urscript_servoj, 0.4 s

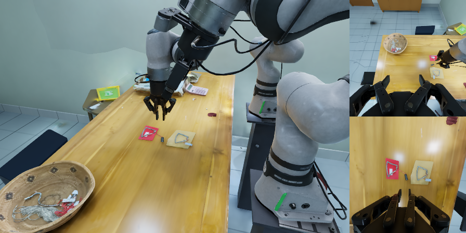R joints 59 23 -19 -112 10 134 120, 465 100 144, 0 -1 -100, -100 -7 0, 26. L joints 9 -64 4 -164 -2 127 10, 345 365 386, 46 0 -89, 2 -100 1, 89. Camera 203 850 603, 22 -84 -50, -97 -25 0
servoj([1.0326, 0.4084, -0.3314, -1.9479, 0.1743, 2.3302, 2.0917]) # right
rq_move(180) # right
servoj([0.1578, -1.1086, 0.0652, -2.8611, -0.0396, 2.2222, 0.1811]) # left
rq_move(0) # left

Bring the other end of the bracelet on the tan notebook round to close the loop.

halt
